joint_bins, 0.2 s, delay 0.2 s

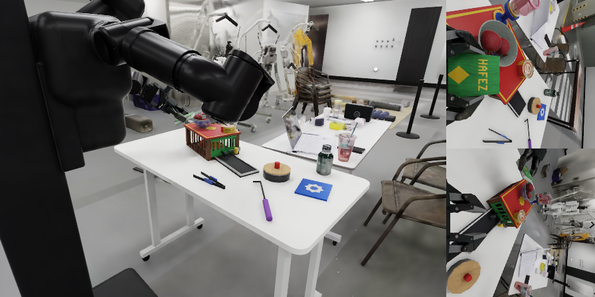R joints -14 -74 41 -138 -71 22 -24, 410 -146 260, 71 49 -51, 57 -82 1, 38. L joints -24 65 -41 -109 49 28 -20, 490 205 195, 50 -63 -60, -80 -60 -3, 70. Camera -326 -869 542, 66 66 -36, 70 -71 0

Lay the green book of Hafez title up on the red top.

128 128 128 128 128 128 128 92 112 118 115 128 105 134 103 69
